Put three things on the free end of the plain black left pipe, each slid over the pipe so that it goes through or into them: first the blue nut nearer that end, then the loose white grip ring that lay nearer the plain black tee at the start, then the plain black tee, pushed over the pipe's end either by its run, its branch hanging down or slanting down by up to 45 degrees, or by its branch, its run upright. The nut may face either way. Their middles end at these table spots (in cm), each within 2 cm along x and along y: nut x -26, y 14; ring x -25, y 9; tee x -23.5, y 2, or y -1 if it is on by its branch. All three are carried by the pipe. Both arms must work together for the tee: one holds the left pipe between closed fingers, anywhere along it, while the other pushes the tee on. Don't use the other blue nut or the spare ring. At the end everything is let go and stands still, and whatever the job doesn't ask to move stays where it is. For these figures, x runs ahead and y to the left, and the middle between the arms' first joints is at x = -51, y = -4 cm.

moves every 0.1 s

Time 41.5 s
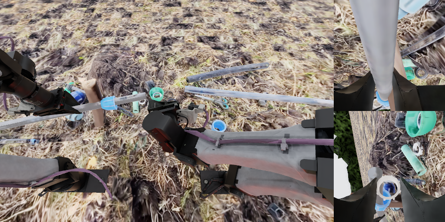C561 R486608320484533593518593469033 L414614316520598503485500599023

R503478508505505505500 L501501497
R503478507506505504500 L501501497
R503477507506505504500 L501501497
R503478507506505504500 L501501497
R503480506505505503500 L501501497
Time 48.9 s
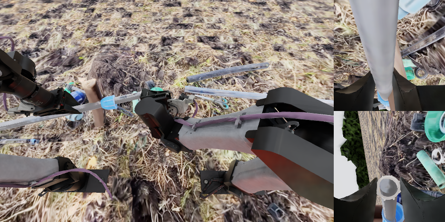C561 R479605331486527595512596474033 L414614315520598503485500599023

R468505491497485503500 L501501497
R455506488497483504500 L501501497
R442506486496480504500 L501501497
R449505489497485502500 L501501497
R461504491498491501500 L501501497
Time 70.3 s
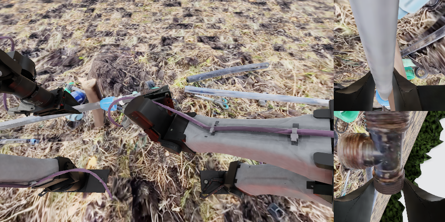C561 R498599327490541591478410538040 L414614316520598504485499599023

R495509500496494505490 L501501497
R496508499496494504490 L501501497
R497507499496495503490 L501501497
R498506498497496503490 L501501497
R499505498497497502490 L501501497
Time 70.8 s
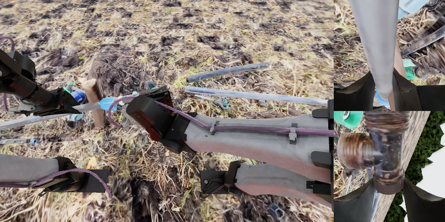C561 R496600327485542589479410539040 L414614316520598504485499599023

R500504498498498502490 L501501497
R502503499 L501501497
R503502499 L501501497
R503500500 L501501497
R502500500 L501501497
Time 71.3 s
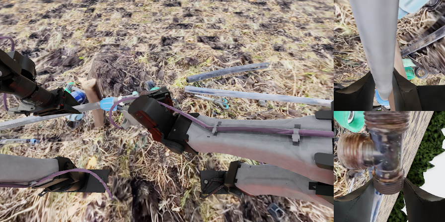C561 R496601327482543588480411540040 L414614316520598504485499599023

R502500500 L501501497
R502500500 L501501497
R502500500 L501501497
R502499500 L501501497
L501501497
L501501497
L501501497
L501501497
R497502502499497502490 L501501497
R492504503499494505490 L501501497
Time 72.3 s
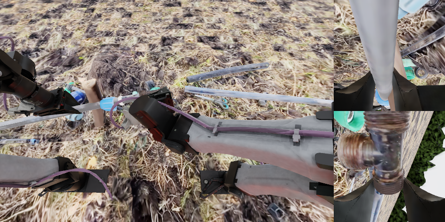C561 R496601327482543589482410540040 L414614316520598504485499599023

R487507505498490508490 L501501497
R481509504497487508490 L501501497
R470509501496486507490 L501501497
R459509498496486506490 L501501497
R460509497496489504490 L501501497
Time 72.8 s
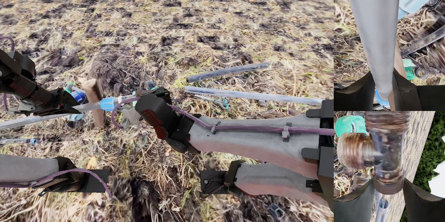C561 R491604329470542586487409540040 L414614316520598504485499599023

R463506497497492502490 L501501497
R467502497498494503490 L501501497
R472502497498495502490 L501501497
R478500498499496502490 L501501497
R482500498499496502490 L501501497
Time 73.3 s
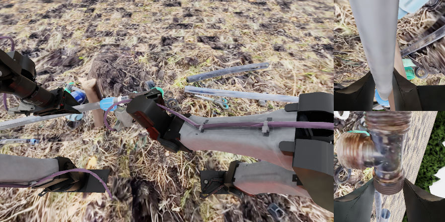C561 R486605328467543584486410540040 L414614316520598504485499599023

R485500499499497502490 L501501497
R485500499499497501490 L501501497
R485500499499497501490 L501501497
R485500499499496501490 L501501497
R489500499499497501490 L501501497
R492500500 L501501497
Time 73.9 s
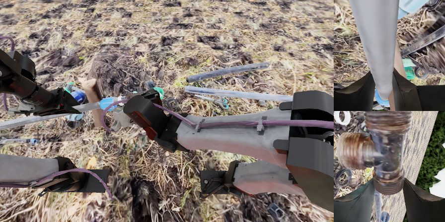C561 R483605328466543584486410541040 L414614316520598504485499599023

R494500500 L501501497
R497500499 L501501497
L501501497
L501501497
L501501497
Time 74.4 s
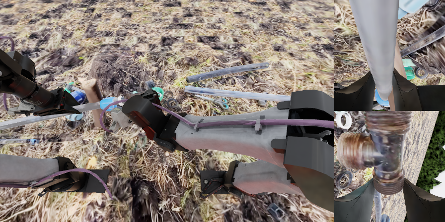C561 R482605328464543583486410541040 L414614316520598504485499599023

L501501497
R500499500500500500525 L501501497500501500530
R500499500500500500525 L501501497500501500530
R501500500500500500518 L500501500501500500520
L496499509505499502500
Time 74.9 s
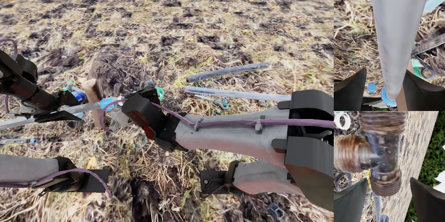C561 R481605328464543583486410541064 L415614312522598498487504599052

L496499509505499502500
L497499507504499502500
L497498507503499501500
R506495488 L496486506
R511490476 L494474505
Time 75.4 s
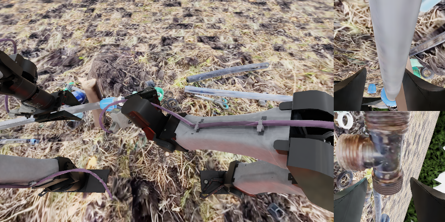C561 R481605326464545582484410542064 L415613312521598499488503599052

R523479471 L491462507503499501500
R536473475502503502500 L489457509504499502500
R544473488502504502500 L489460508504499502500
R545476497502504501500 L488465509504498502500
R542482503502504500500 L489470507503498502500
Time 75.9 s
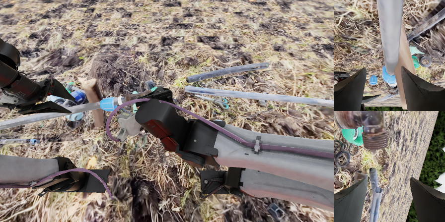C561 R494592318462542582488410541064 L414600313522598500489503599052

R530492503 L490479507503498502500
R524497502500500497500 L491487506502498501500
R522500502499499495500 L492493505
R522498502500499496500 L493494505
R517498501500499497500 L493495505
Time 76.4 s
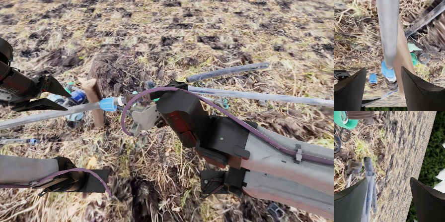C561 R503587319463541583489409540064 L413596313521598501489501599052

R514501501500499497500 L493495505
R513503501499499496500 L495497504
R512503501499499497500 L497499502
R511502501499499497500
R510501501
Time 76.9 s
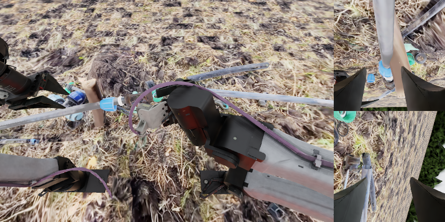C561 R507585319463542583488409541064 L412595314521598502487501599052

R510501501
R507501501
R505502501
R504503501
R504503501
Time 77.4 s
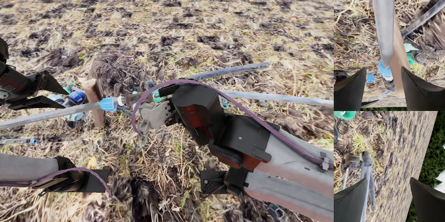C561 R508585319463542583488410541064 L412595315521598502487501599052

R504503501
R504503501
R503503501
R502504500
R502504500
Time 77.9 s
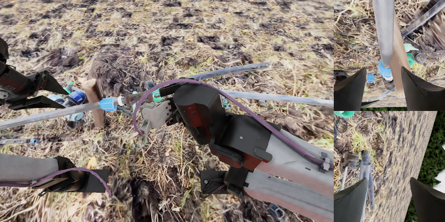C561 R509585319463542583487410541064 L412595315521598502487501599052

R501504500
R501502500
hold
hold
hold
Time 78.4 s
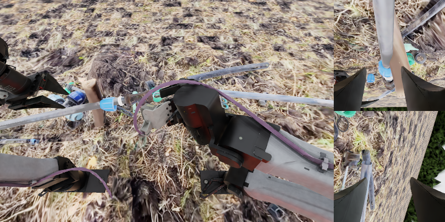C561 R509586319464543583486410541064 L412595315521598502487501599052

hold
hold
hold
hold
hold
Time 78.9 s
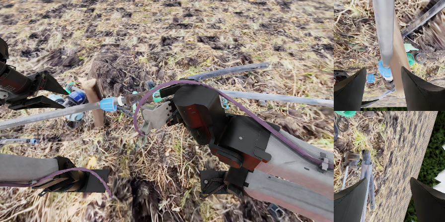C561 R509586319464543583486410541064 L412595315521598502487501599052

hold
hold
hold
hold
hold
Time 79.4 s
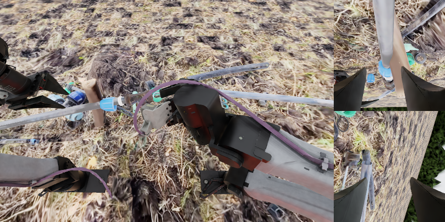C561 R509586319464543583486410541064 L412595315521598502487501599052

done
